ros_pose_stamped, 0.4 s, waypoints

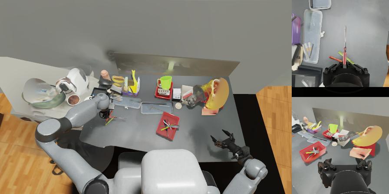R 299 -448 196, 74 32 -59, 39 -92 0, 89. L 472 282 73, 0 0 -100, -100 9 0, 13. Camera 50 31 1386, 40 -2 -92, -3 -100 1
right_pose: {position: {x: 0.2986, y: -0.4478, z: 0.1962}, orientation: {x: -0.873, y: -0.177, z: -0.445, w: 0.093}}
right_gripper: {position: 0.0894}
left_pose: {position: {x: 0.4724, y: 0.2823, z: 0.0729}, orientation: {x: 0.675, y: -0.738, z: 0.002, w: 0.001}}
left_gripper: {position: 0.0126}

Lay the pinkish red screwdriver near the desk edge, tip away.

left_pose: {position: {x: 0.4724, y: 0.2802, z: 0.0719}, orientation: {x: 0.879, y: -0.476, z: 0.004, w: 0.003}}
left_gripper: {position: 0.0000}
